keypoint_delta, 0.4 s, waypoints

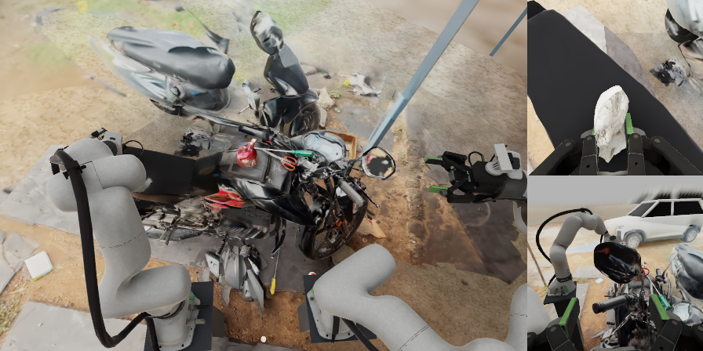R 458 662 403, -98 5 19, 19 0 98, 90. L -707 1078 755, -41 78 47, 71 -4 70, 32. Camera 1981, 0 86 51, 100 0 0

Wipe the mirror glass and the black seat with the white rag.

R500500500499500495501500504 L424497507472504470518500514
